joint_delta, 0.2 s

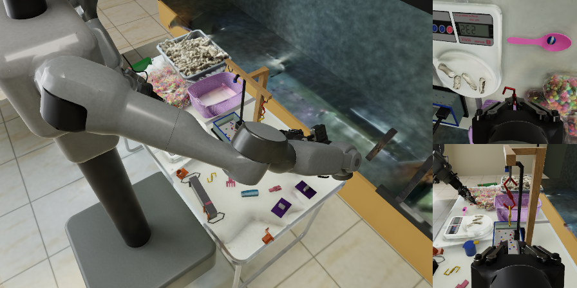R joints 2 49 -69 32 68 30 -81, 559 -215 236, 2 87 -49, 100 -2 0, 19. L joints 4 -36 96 -103 78 29 42, 375 255 79, 59 -2 -81, -13 98 -12, 7. Camera -15 -706 1059, 35 53 -77, 83 -55 0

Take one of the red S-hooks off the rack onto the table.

R500500500500500500500499 L567463511565602533552493
